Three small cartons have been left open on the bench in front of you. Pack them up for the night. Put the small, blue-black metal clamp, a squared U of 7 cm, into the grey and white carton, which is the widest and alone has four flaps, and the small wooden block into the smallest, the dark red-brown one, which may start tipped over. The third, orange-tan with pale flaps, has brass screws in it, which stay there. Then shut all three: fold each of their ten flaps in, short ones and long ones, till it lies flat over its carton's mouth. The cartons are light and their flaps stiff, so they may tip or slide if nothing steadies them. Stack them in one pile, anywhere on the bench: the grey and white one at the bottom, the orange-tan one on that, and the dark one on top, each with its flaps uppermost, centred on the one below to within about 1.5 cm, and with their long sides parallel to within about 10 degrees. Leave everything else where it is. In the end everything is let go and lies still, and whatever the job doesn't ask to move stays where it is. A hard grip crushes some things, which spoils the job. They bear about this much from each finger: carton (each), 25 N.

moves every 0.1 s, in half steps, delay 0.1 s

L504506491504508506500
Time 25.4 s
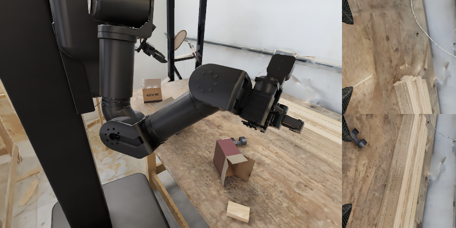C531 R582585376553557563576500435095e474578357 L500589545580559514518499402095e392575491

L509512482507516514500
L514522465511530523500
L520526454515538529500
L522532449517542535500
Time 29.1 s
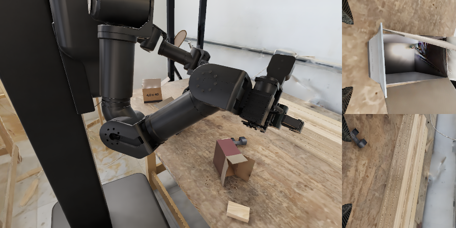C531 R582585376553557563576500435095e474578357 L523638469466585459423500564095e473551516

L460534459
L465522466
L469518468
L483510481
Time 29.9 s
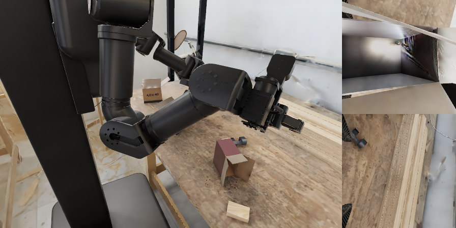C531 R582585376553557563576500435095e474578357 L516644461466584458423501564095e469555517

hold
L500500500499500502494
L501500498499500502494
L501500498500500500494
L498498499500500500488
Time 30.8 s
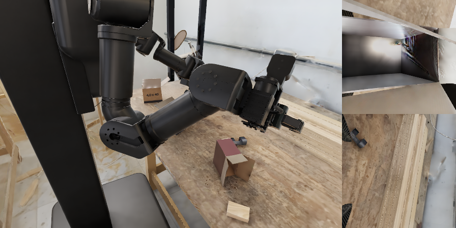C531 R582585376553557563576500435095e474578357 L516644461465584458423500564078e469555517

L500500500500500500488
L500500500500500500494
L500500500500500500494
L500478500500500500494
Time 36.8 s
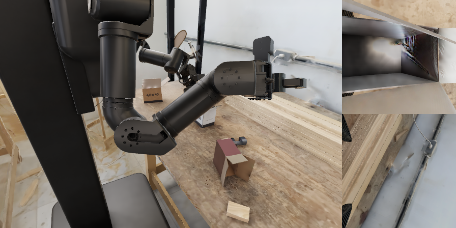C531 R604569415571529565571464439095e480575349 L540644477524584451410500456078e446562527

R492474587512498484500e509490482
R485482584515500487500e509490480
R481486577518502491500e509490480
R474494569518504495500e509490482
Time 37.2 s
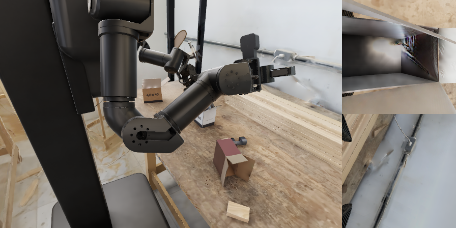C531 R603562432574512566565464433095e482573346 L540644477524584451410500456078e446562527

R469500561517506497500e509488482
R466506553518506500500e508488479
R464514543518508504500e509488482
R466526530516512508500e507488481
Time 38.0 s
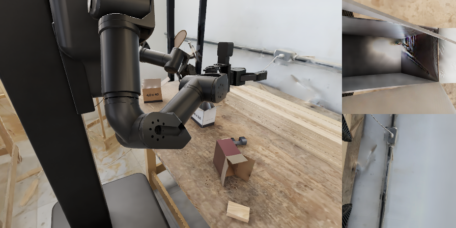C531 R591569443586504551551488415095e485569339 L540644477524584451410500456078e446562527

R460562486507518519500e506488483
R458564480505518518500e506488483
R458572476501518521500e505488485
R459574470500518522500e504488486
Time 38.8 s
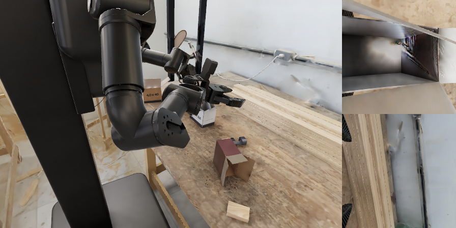C531 R576594430593527525525502403095e486565334 L540644477524584451410500456078e446562527

R464546468496512514500e502492490
R469540472497510512500e502494492
R474534475495508511500e501494494
R481526480497506507500e502496496
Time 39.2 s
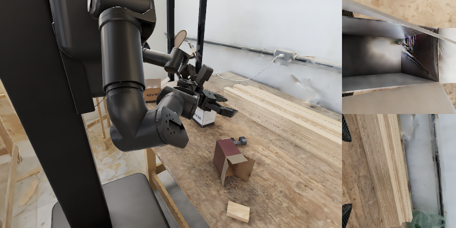C531 R571602424592536516517501402095e487563332 L540644477524584451410500456078e446562527

R487514490498504504500e501498498
R494508495e500500500
R498504499
hold
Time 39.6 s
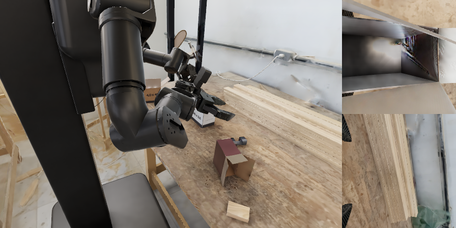C531 R569604423592537515516500401095e486563332 L540644477524584451410500456078e446562527

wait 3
R500524500500500500495
R500546500500500500495
R498582499499500502486
R498604499499500502488
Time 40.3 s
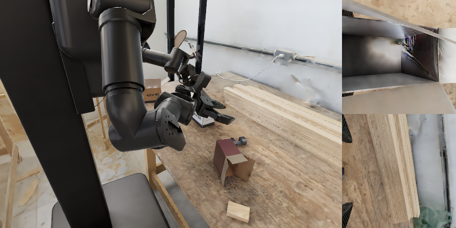C531 R570612423592536515516501401090e484566335 L540644477524584451410500456078e446562527

R496616498499500502483
R496610500499500502488
R497584501499502502488
R499560502500502500493
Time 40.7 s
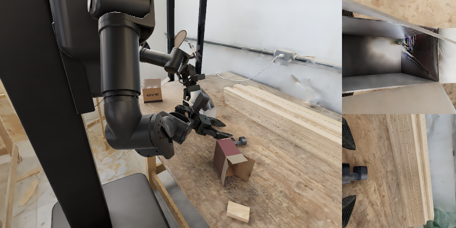C531 R569633422591538514516500401072e480571341 L540644477524584451410500456078e446562527

R501526503
R500510500
hold
hold
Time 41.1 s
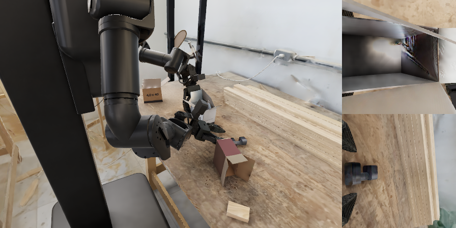C531 R569637423592537514515500401069e479573345 L540644477524584451410500456078e446562527

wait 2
R510508502
R516520503
R522524501
R522524501
R513514500
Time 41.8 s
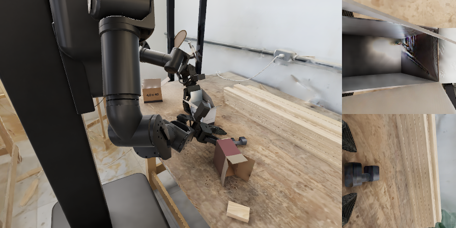C531 R572641423592537515516500401069e480574347 L540644477524584451410500456078e446562527

R504504500
hold
hold
R509510500
R515522501
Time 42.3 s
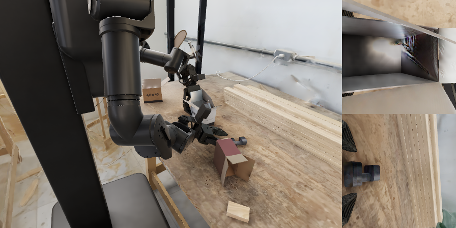C531 R573642423592537515516500401069e480575349 L540644477524584451410500456078e446562527

R512516499500500500460
R504506500500500500460
R502500501500500500460
R500500500499500502460
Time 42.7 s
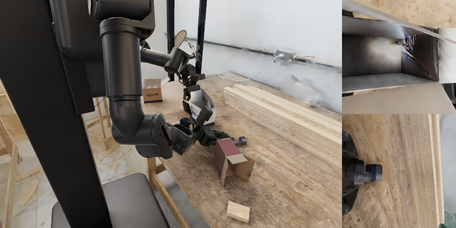C531 R575644423592537515516500401044e481575350 L540644477524584451410500456078e446562527

R500500500499500502460
R501500498500500500460
R502478496
R501458498
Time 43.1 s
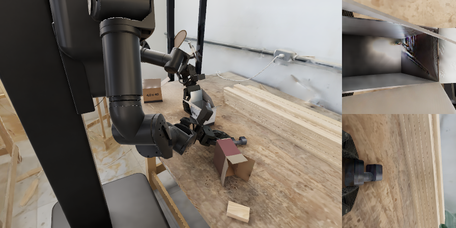C531 R575643424591538515516500401044e481575349 L540644477524584451410500456078e446562527

R501448498
R499452497
R499472497
R498490499
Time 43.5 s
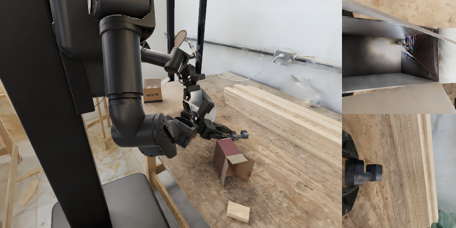C531 R575634424592537515516500401044e482573345 L540644477524584451410500456078e446562527

hold
hold
hold
R498486504498492508490 L500500500500500500517
R499472511499484515490 L500500500500500500517
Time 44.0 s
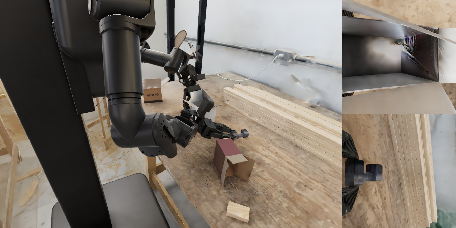C531 R574635424590541516518500402044e485570342 L540644477524584451410500456079e446562527

R507442519501474521490 L500498500500500500514
R507430523501466527490 L502496501500500500507
R510408527500460529490 L492490521
R509400528497458530490 L484484539
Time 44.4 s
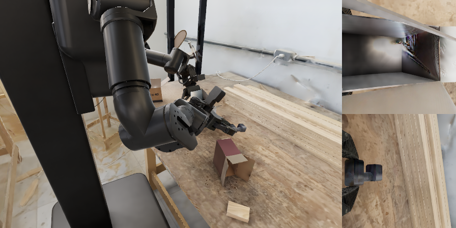C531 R572625429573559535538508408044e495559331 L539644478524584451410499456094e444562529

R490390531493460530490 L476474560494498495500
R475386530490464531490 L473464562486500493500
R452388532486470529490 L469456570476498489500
R442392530481474526490 L473448567468498483500
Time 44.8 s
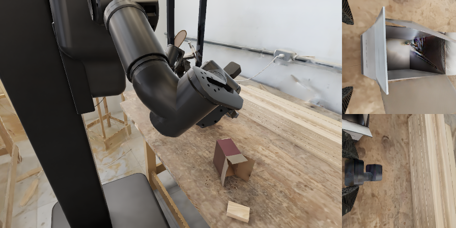C531 R562608434543579544557514419044e512545328 L534636488528576442410500457094e436559534

R427400538480478524490 L474464561473498487500
R425406542481484522490 L480476548479496492500
R419426555478492523490 L492486523489498495500
R424438563476496522490 L498498514
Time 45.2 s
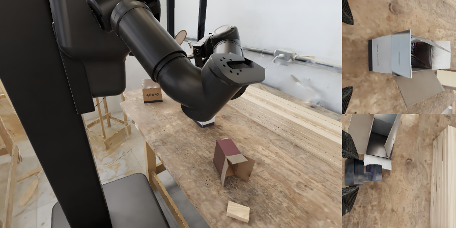C531 R545592439522593531562512422044e526541341 L530631497534564431411499455094e429556538

R435462578479504521490e600418598
R466476572477512511490e594394600
R483496578474518508490
R491506589475522506490
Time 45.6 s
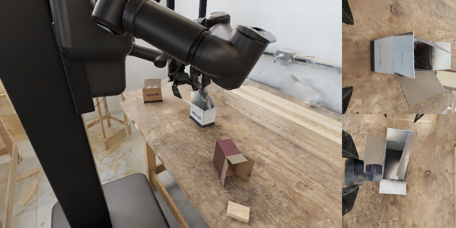C531 R534589453508599514553508415044e540531361 L530630497534564431410500456094e428556538

R493510576482518505490
R496506560488514503490
R497504530493508501490e506474547
R499500511e505482518
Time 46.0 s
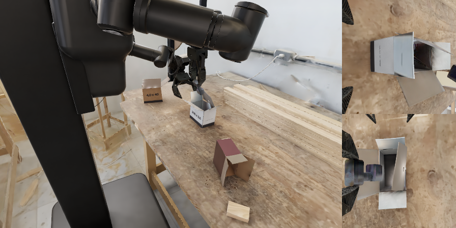C531 R532591465506600503542500409044e546523378 L530630497534564431410500455094e428556538

R501498503
R499498502
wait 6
R506522505
R512542508
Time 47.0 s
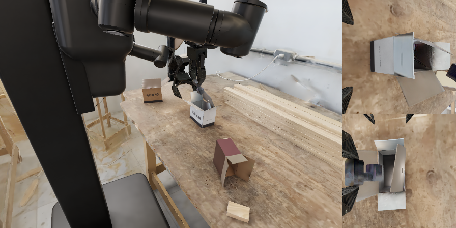C531 R533592466507600504543501410044e546522380 L530630497534564431410500455094e428556538

R517564506
R519574507e501494516
R519574507e501490521
R527564504
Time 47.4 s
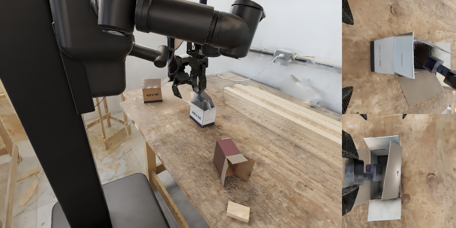C531 R536605467506600504543501410044e546524383 L530630497534564431410500455094e428556538

R523560507
R516564503
R511560501
R509556500e496508518
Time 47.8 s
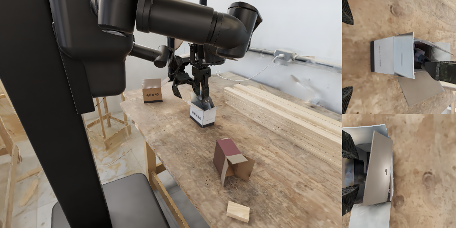C531 R540617469507600504543501410044e545526386 L530630497534564431410500455094e428556538

R506550501e497506516
R509544500
R508542502
R504544497
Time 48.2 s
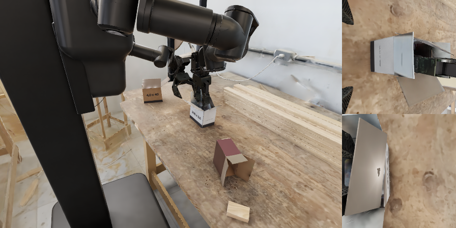C531 R541625470506600504543501410044e544528389 L530630497534564431410500455094e428556538

R502528496500500500514
R499512497500500500508
R501502498500500500507
hold
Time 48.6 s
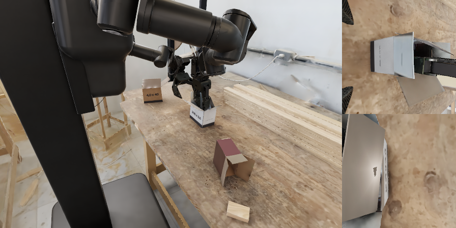C531 R541629470506600504543501410051e544529390 L530630497534564431410500455094e428556538

hold
hold
hold
hold
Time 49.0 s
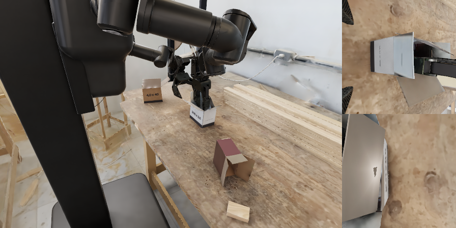C531 R541629469506600504543501410051e544529390 L530630497534564431410500455094e429557537

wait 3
L509510482
L519518465
L527530442
L533534436
L531530435499502502500
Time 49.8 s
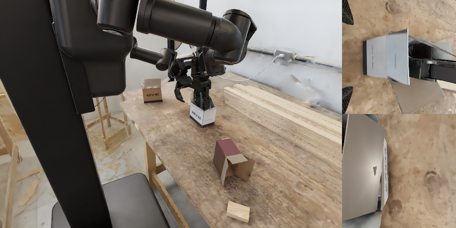C531 R541629469506600504543501410051e544529389 L535635488534564431411500455094e433560533

L528524440
L527518448
L520516452
L519512460
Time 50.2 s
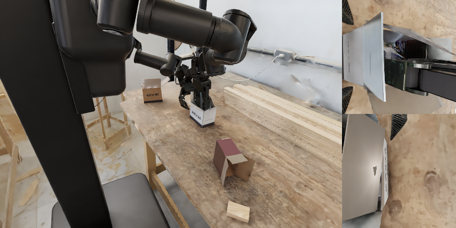C531 R541629469506600504543501410051e544529389 L541639477534564431410500456094e439564528

L517510464
R496476498 L510506478500502500494e509512482
R495452497 L502504492500502500494e502508487
R500434504500500500494 L500500500500498500494
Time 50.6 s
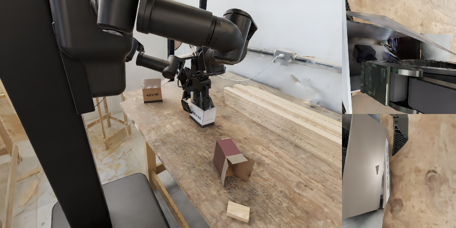C531 R540625469506600503543500410051e544528389 L543641473533564431410500457091e442566525

R508428506501500498494 L499500502500498500488
R519438511501500498488 L500500500500500500488
R528450515503500499488 L501500503500500500488
R543468522501500498488 L500500500500500500488
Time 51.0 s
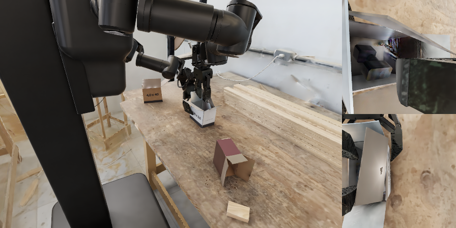C531 R543614470506600503543500410040e546523388 L543641473533564431410499456078e441566524

R552476527500500500488 L501500498500500500488
R544478525500500500488 L501500498500500500488
R534476521501502498488 L500500500500500500494
R510458507503500499488 L500500500500500500494
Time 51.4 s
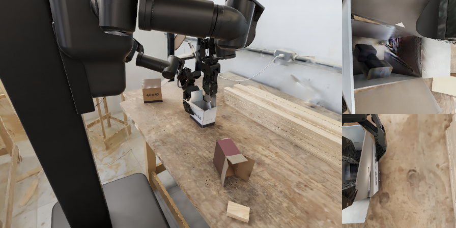C531 R552610473506600503542500409026e546519390 L543641473533564431410499456078e442566524

R494440495503500499488 L500500500500500500494
R493420488516502485488 L500500500500500500504
R496410485529502472490
R497420479539500465492
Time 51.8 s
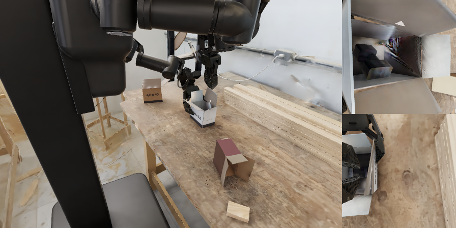C531 R551596472517598513542505409011e547516380 L543641473533564431410500456078e442566524

R503436479544498463493
R501460465542490462495
R503476453538484462500
R502494439531476466500
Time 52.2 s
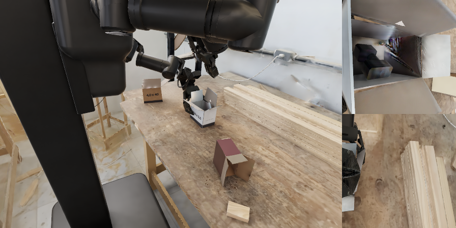C531 R554584468542579544552519417000e543515356 L543641473533564431410500456078e442566524

R507502435527470466500
R512510428522466468500
R512512428515460472500
R516512428509456476500
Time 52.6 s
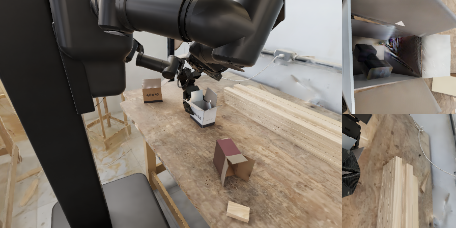C531 R555583458542557570578517440000e531515333 L543641473533564431410500456078e442566524

R519510432507454477500
R523520438501452478500
R522532444497450483500
R519550456493448488500
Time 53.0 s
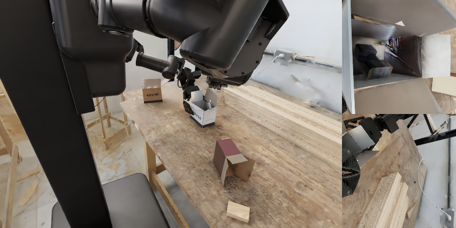C531 R557586447519550584597505475000e521513322 L543641473533564431410500456078e442566524

R518564466492448489500
R509584480488446492500
R502602486485444495500
R499602493484446497500
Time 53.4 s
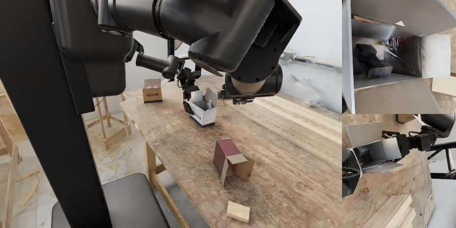C531 R559601441489557582599498515000e527516328 L543641473533564431410500456078e442566524

R500598496483450499500
R498574499487464498500e537546566
R499554502492474498500e521540550
R496528503497486501500
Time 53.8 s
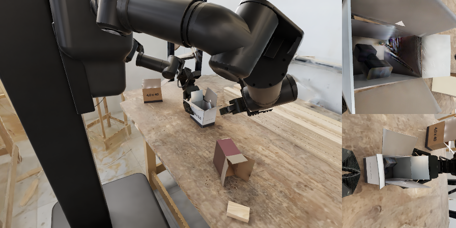C531 R559616440469564570591499541000e535523340 L543641473533564431410500456078e442566524

R497512505
R496500505
R496498505
R496498505
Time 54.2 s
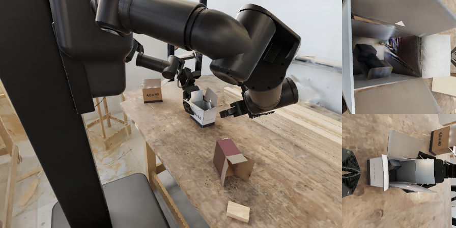C531 R559618440467564569590500543000e536525342 L543641473533564431410500456078e442566524

R496498505
R496498503
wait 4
R492504521
R483510541
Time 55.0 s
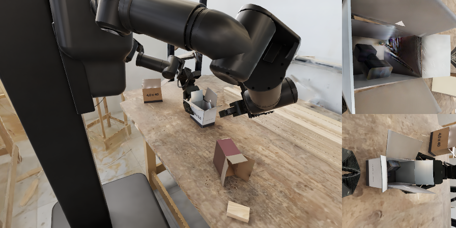C531 R558618441467564569590500543000e536525343 L543641473533564431410500456078e442566524

R477498549500502500500
R479488541
R482466538
R483452541
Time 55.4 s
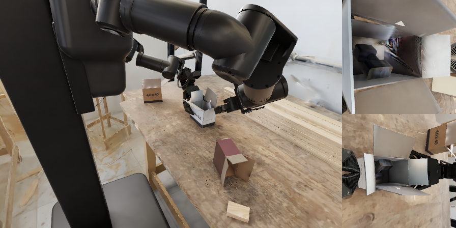C531 R553617450467565569591501542000e537525345 L543641473533564431410500456078e442566524

R482460551
R481476559
R474504561
R473522558
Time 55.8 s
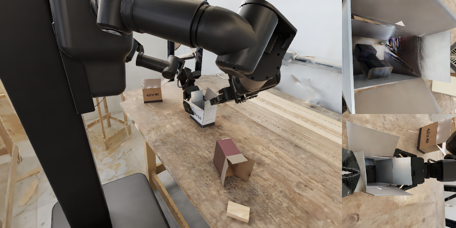C531 R550612460468564570591500542000e539524348 L543641473533564431410500456078e442566524

R480534537
R485536522
R493530510
R494528504
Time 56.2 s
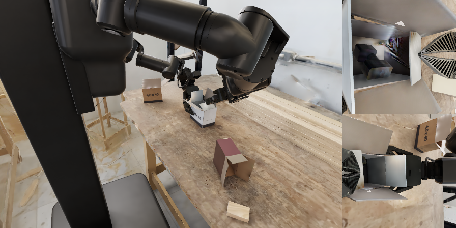C531 R547617466468564570591500542000e541527354 L543641473533564431410500456078e442566524

R497518501
R499512497
R501506498
R501504498
